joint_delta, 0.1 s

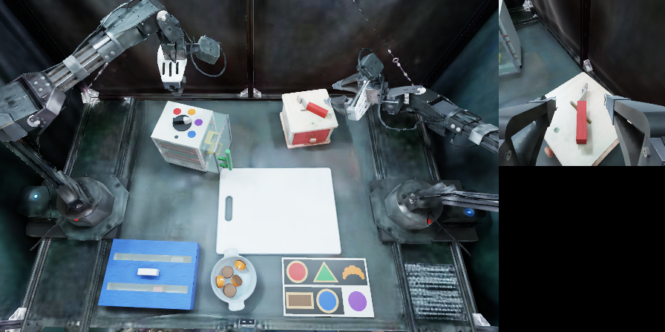R joints -70 -26 51 -102 -34 85, 279 -234 220, 46 75 -48, 85 -52 1, 45. L joints 42 7 -14 0 97 35, 262 188 271, 0 0 -100, 99 10 0, 35. Camera -255 -14 878, 42 1 -91, 1 -100 -1

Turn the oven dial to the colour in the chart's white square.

done
